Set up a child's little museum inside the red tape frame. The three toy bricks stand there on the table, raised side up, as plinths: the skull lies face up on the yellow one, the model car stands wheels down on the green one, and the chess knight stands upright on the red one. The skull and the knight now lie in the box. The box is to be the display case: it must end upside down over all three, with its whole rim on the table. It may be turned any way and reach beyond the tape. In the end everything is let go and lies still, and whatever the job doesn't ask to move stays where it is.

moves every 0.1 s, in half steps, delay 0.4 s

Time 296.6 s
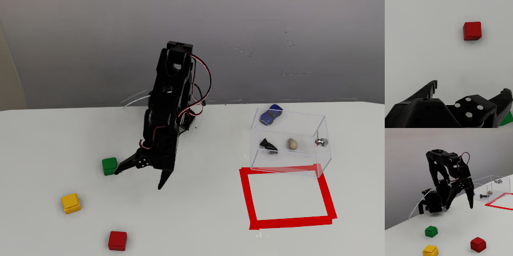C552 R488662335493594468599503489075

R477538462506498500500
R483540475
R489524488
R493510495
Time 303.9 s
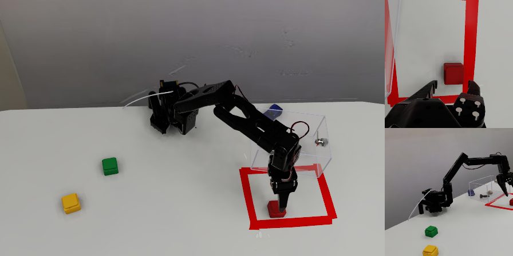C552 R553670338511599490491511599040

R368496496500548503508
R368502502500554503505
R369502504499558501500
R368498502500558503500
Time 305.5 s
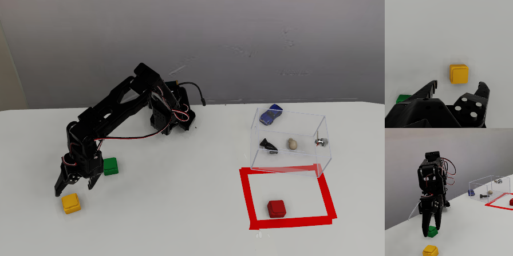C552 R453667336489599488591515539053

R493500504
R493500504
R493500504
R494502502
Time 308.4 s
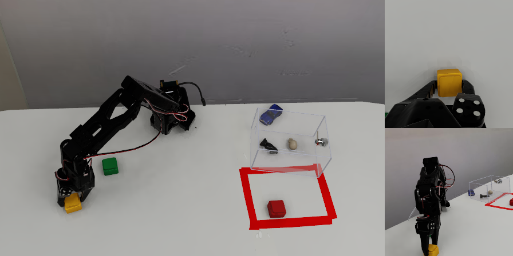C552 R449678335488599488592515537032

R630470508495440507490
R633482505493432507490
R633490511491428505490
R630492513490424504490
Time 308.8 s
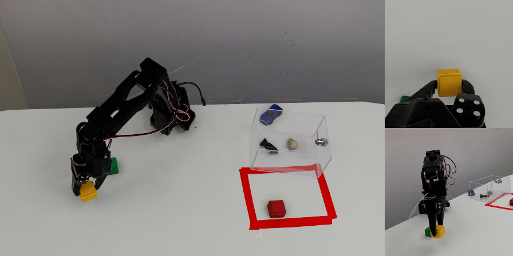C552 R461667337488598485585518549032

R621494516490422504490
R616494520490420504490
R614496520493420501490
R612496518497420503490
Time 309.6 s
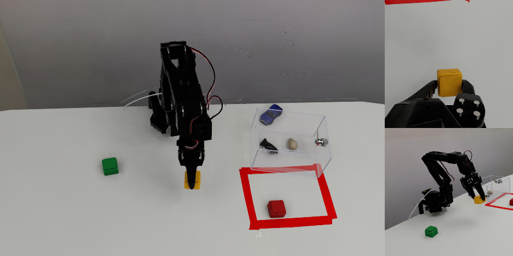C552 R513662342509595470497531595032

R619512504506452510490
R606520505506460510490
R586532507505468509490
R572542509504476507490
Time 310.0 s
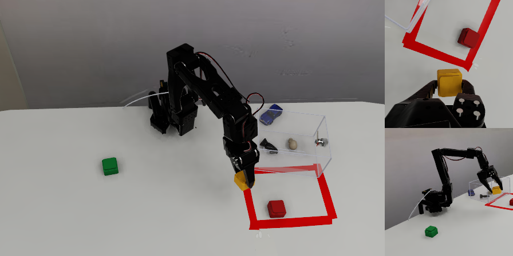C552 R540661342520595478449529581032

R548554509502484506490
R529558506500490500490
R514546504501494501507
R504534504
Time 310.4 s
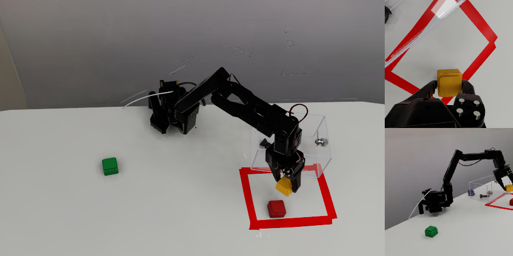C552 R561666342518597487429522566032

R501516504500496500514
R500506506
R501502504
R503500503500498500492
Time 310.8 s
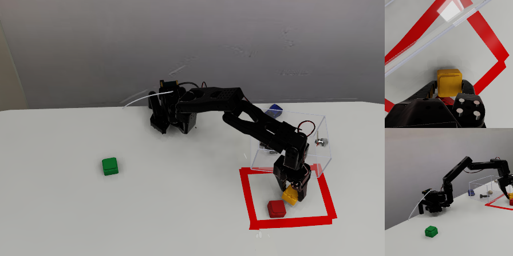C552 R566677342517598489425520563032

R503498503500498500490
R504498504500498500493
hold
hold
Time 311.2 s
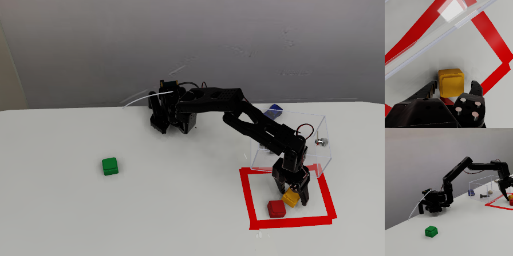C552 R565679342516598490424519563043

hold
hold
R499496501499500499506
R499492501499500499506
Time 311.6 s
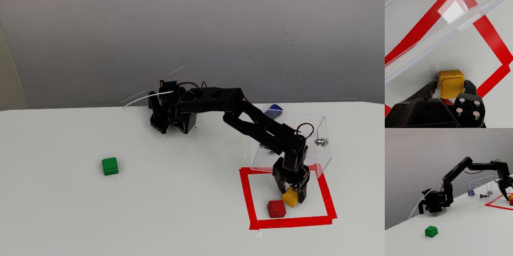C552 R566679343516598490424519562035

R499494501499500499505
hold
hold
hold
hold
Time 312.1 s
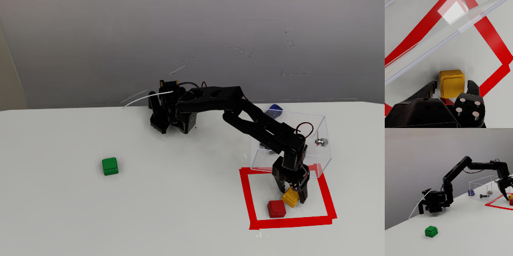C552 R565678343516598490424519562040

R500482500
R499464501
R497448505500496500500
R497438511499492499500
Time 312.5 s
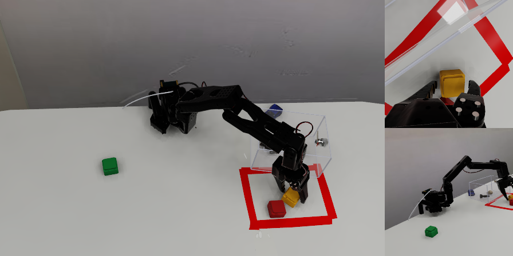C552 R565678343516598489424519562041

R499422533496476498500
R498412552493462498500
R503432570493454498500
R505460578496450501500
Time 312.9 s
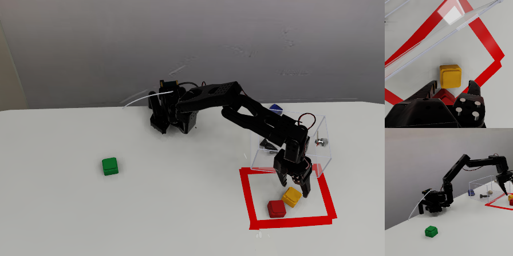C552 R565671344517598489423520561041

R517508592499446511496
R530538597500444516500
R526564584502452517500
R518578562500466516500
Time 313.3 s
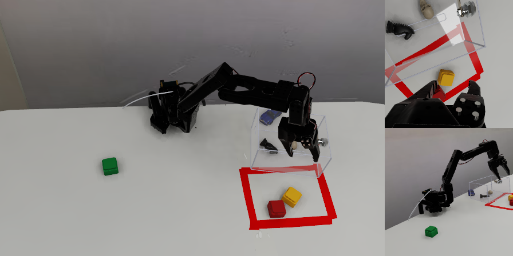C552 R566655355523597489410525535041

R509566535501482510500
R499552514501494507500
R499524501
R497510500
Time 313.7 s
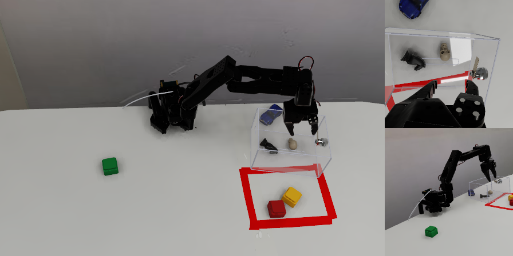C552 R571662373517598497402517499038

R499504501
R499504501
R499504501
R499506501
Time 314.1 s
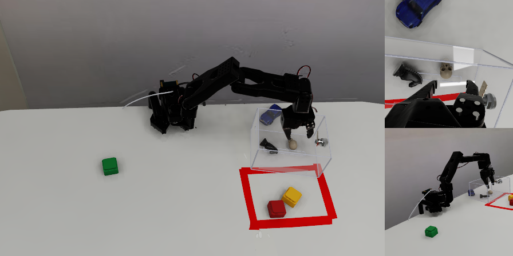C552 R572670376514599498401514494038

hold
hold
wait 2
R499516501
R500534503500504500500
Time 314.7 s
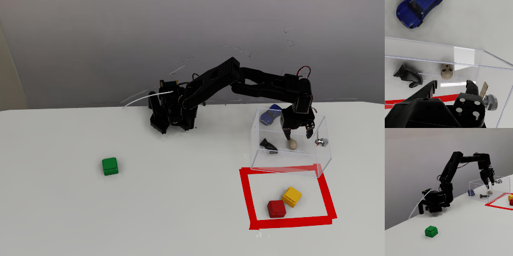C552 R572671377514599498401514494038

R503536503
R508528501500500500500
R507514499500502497471
R504500499500502497471
R501498499500502500481
R501496499500502500492
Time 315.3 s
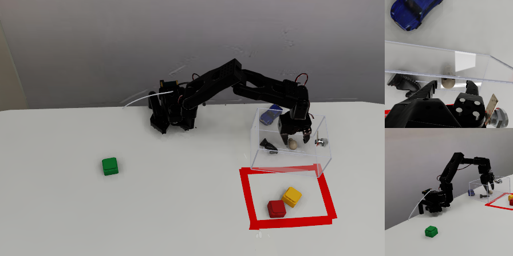C552 R572677377513599498401512493038

R500498500500502500492
R500498500500502500492
hold
hold
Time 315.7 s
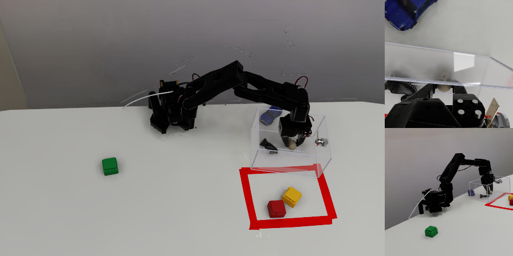C552 R573678377514599498401514493018

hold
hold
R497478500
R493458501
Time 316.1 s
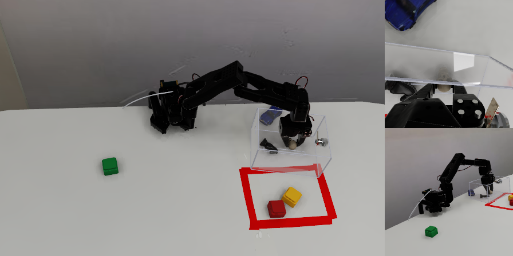C552 R573678377514599498401514494018

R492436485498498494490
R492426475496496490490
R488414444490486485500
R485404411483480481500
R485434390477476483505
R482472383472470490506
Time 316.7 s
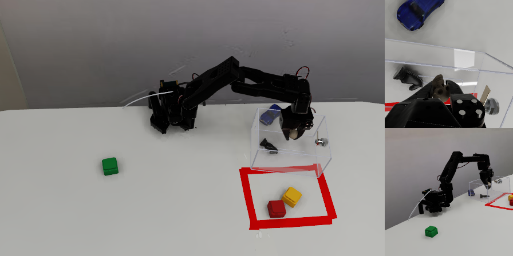C552 R572669377515599498401514492009

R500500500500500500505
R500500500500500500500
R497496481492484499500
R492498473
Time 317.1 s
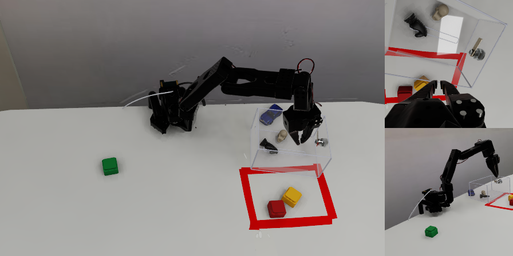C552 R570653360529595489408525470005

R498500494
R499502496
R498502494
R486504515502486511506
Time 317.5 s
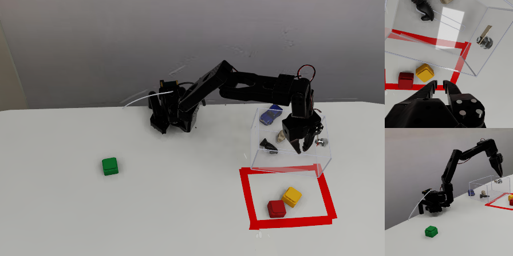C552 R569653357530595487409524467007

R475508535503472521506
R463526554505456533515
R458540570506444537513
R457560563510444545517
R463572552513450545511
R477564531511468533506
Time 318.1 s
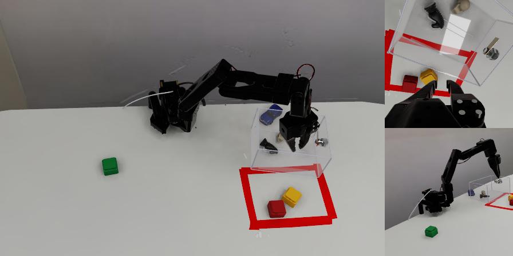C552 R566655360521597491412515456014

R489550518507480520500
R497524508504490507500
R501508507
R504502502
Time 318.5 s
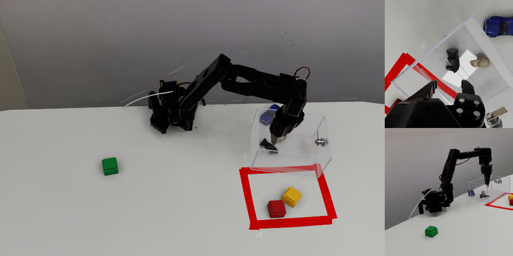C552 R558666372494600502431497427032

hold
hold
hold
hold
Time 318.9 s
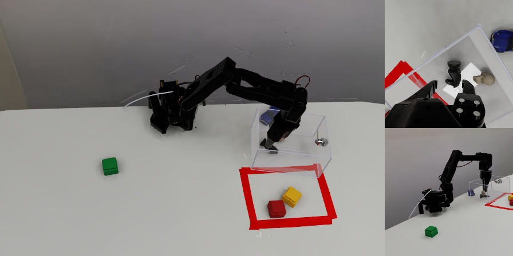C552 R557671373486599503436494423033

R498518504500500500500
R495538510
R494540511
R497532511
R498518507500502503476
R496506501500502503476
R497502500500502503484
R497502500500502503491
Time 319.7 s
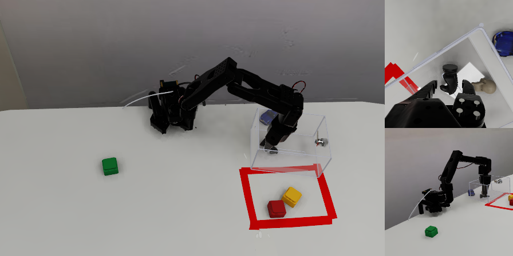C552 R557677375488599503438494422033

R497502500500502503491
R496502501500504503491
hold
hold
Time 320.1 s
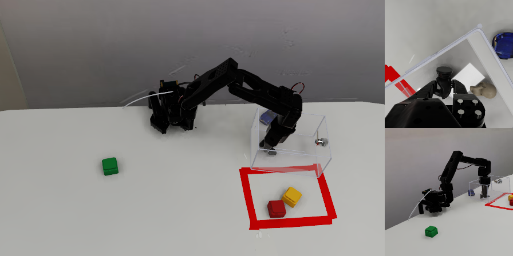C552 R557678376487599503438494422019

hold
hold
R499478493500502497490
R498456486500504497490
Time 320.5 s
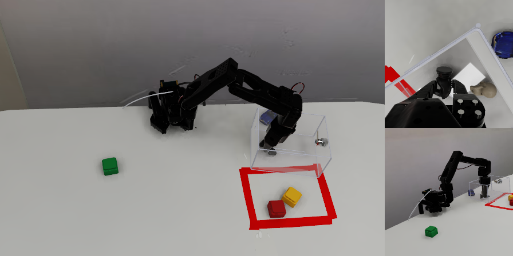C552 R557678376487599503437494423019

R512444481496496480490
R531438478493488458490
R530422468485484444490
R527410458478484434490
R502414442470496430490
R477430435464504433490
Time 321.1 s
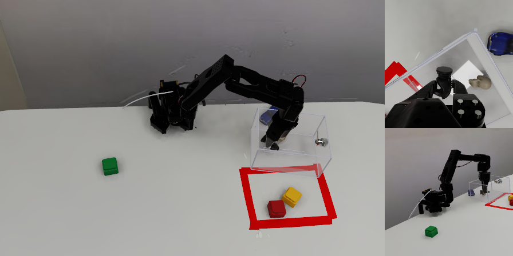C552 R558671375494600501439497421019

R459454421458516441490
R452474409454526445490
R457496412455526455490
R467508420453524462490
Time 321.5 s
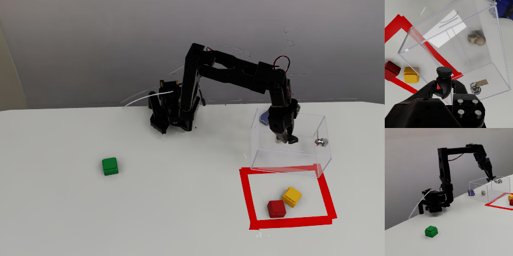C552 R562655366541590485448510415019

R480520438461518471490
R490528453466512480490
R501530462468506483490
R508526466469504480490
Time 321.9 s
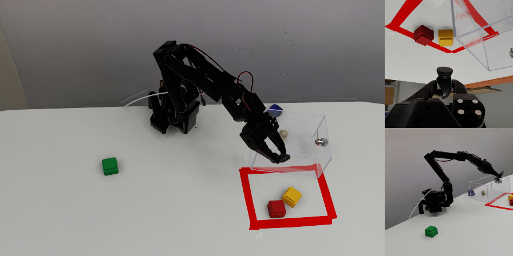C552 R555651348566558452438505421019

R513534472470502481490
R514542474471502483490
R514540482478500487490
R508540491486500494490
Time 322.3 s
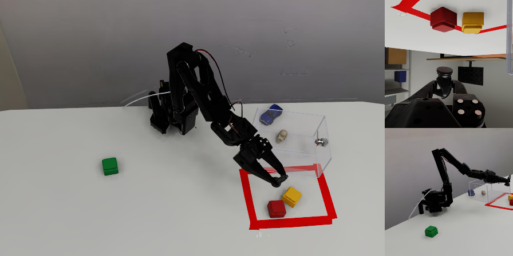C552 R555655339571529436434498425019

R503526495492500497490
R500516494
R500502494
R499494496
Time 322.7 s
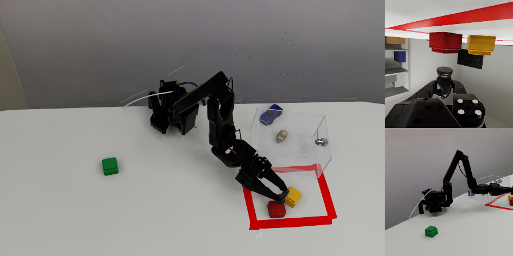C552 R558665336574512434434493425019

R500492494
R500492494
R499492496
R499492496
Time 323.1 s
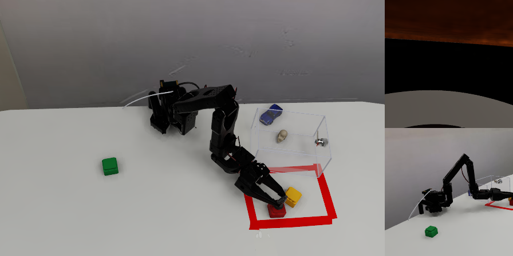C552 R559669336574511433434493425019

R500494497
R500496497
R500496497
hold
R499498496494500502507
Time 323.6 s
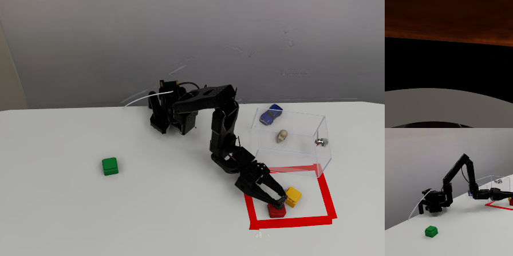C552 R559669336574510433434492425019

R498498494491500505500
R499502496494500502509
R499504499
R497506500501500501514
hold
R499502499501500501496
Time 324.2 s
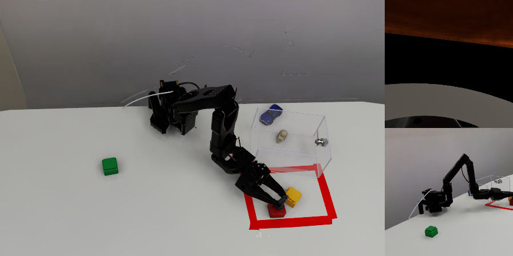C552 R559668335574508433434488426019

R499502499501500501492
R499502499501500501494
hold
hold
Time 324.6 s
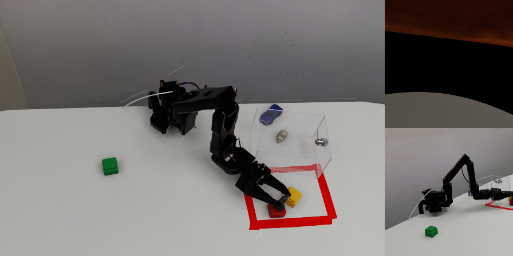C552 R559668335574508433434487426029

hold
R497502497500502500509
R496502496500502500509
R497500497500502500506
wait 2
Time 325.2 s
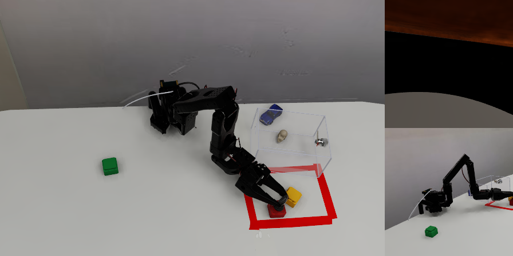C552 R559668335573508433434487426023

hold
R485496510
R469490522
R461486529511502503500
R464478529520504504500
R474474528529500509500
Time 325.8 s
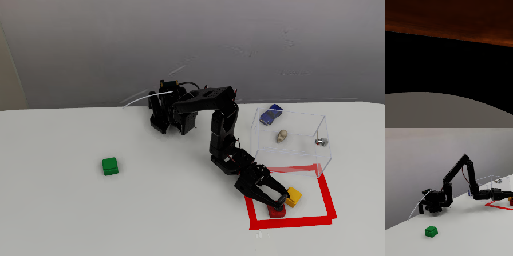C552 R558668335573508432433487427030

R483472529535500512500
R491470526531498510500
R497476527529498512500
R504472526528496510509
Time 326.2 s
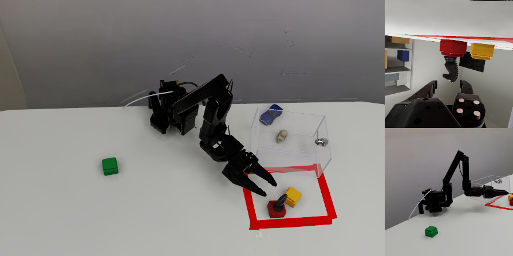C552 R551665340571517432432490427030

R511470530529492512509
R522470540533486519512
R528470550537482526508
R534476563543480537513
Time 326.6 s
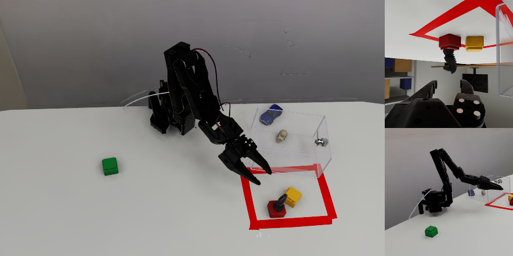C552 R547660344566541437431500427032

R538482570547478547510
R538500570542478556509
R538512567537480560505
R537548563529480560500
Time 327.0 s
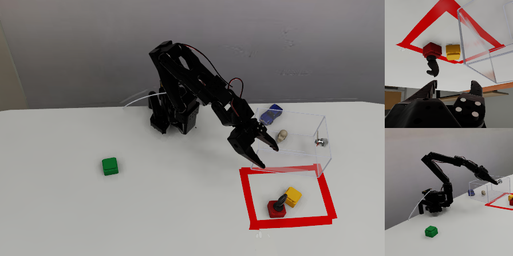C552 R551655353560568458437508423046

R539580562522478561500
R526580547514484546500
R518566532507488526500
R507542520502494511500
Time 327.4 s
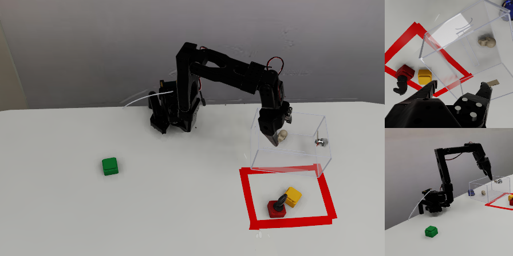C552 R558656366528595489445507417056

R501524513
R499510508
R501504507
R502502509
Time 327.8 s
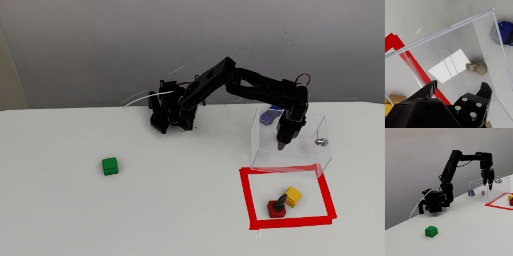C552 R563671373501600500452500412056

R504500507
R504500507
R501500507
R501500504
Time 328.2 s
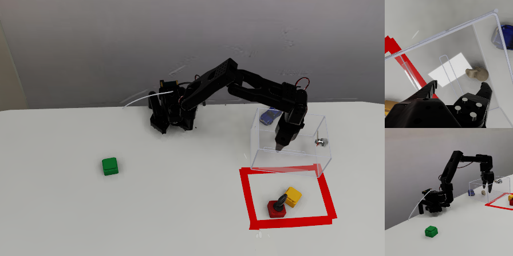C552 R563673373499600500453500412056

hold
hold
hold
hold
R504506510
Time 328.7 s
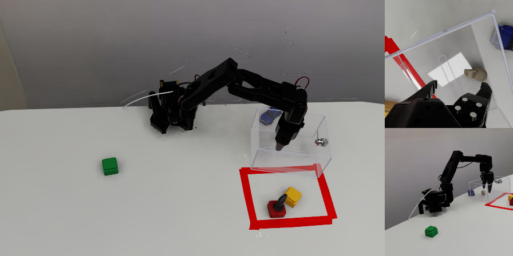C552 R563673374499600500453500412056

R506512519501498501500
R503514513
R501514504
R500512503
R500512503
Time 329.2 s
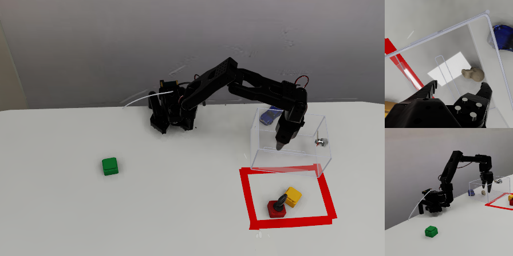C552 R563674375499600500453500412056

R498508504
R497504503
hold
hold
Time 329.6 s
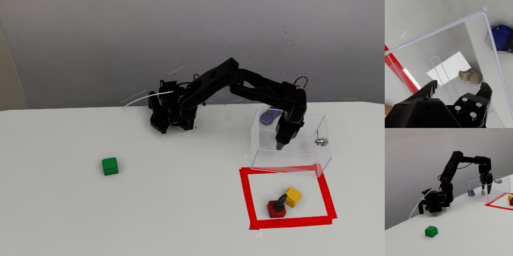C552 R564676376500600500453500412056

R497500497
R496498493499498499500
R492498488
R490500485
R492498488
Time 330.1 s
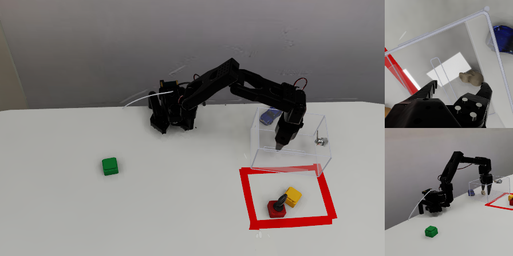C552 R564677376500600500453500412056

R492496485
R494494487500502500493
R495494488500502500493
R496494490499502499491
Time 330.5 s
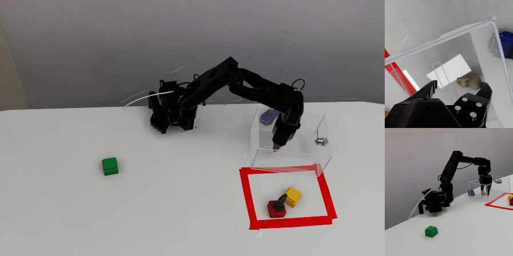C552 R562678376498600500455500411056

R494494490500502500494
R495496488500502500494
R495496488
R495496488500502500495
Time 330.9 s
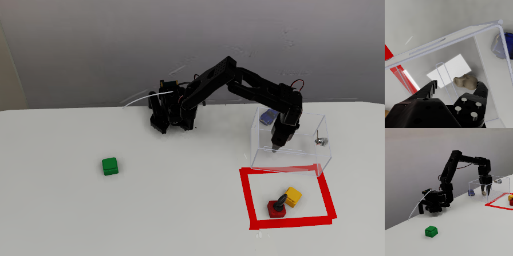C552 R561677376499600500455500411050

R495496488
R499484493499500499500
R504472499500498497500
R505460503499514499500
